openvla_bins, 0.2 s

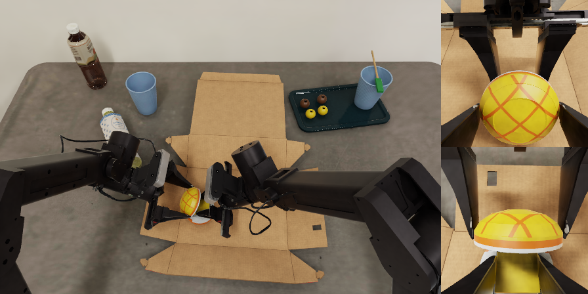R -44 135 735, -76 33 56, 6 -82 57, 35. L -76 122 720, 83 37 42, -7 81 -58, 69. Camera 718, -1 -57 -82

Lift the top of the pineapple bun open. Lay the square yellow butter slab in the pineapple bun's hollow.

128 128 128 128 128 128 70 128 128 128 128 128 128 178
